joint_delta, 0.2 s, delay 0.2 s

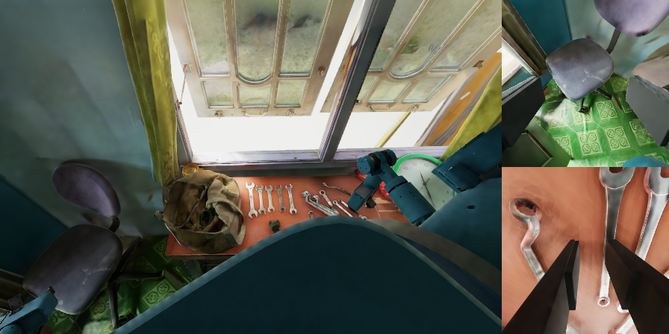R joints 97 -72 101 83 16 -94 -22, 241 -663 16, 0 0 -100, -17 99 0, 22. L joints -80 -89 105 -100 19 46 -23, 531 430 68, 73 3 -68, 3 -100 -2, 72. Torso joints 403. Base. Head -33 50. Camera 53 -34 874, 54 -34 -77, -54 -84 0

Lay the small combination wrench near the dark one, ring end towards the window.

R496490495520490489516499 B500500500
